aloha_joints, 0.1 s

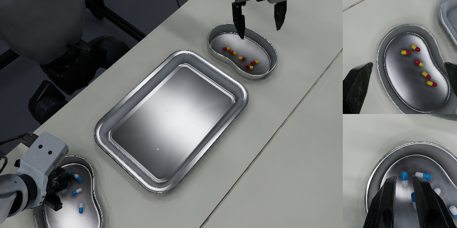R joints -50 -76 60 14 24 -11 70, 238 -201 18, -10 50 -86, 98 17 -1, 19. L joints -55 74 -35 24 -40 48 -52, 351 278 86, 49 -32 -81, -53 -85 1, 81. Camera 483 -172 549, -29 33 -90, 77 64 -1
[-0.960, 1.294, -0.612, 0.424, -0.694, 0.841, -0.900, 0.99, -0.865, -1.325, 1.042, 0.242, 0.418, -0.190, 1.226, 0.23]

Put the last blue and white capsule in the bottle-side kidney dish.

[-0.960, 1.294, -0.612, 0.424, -0.694, 0.841, -0.900, 1.00, -0.893, -1.381, 1.030, 0.195, 0.445, -0.156, 1.262, 0.27]
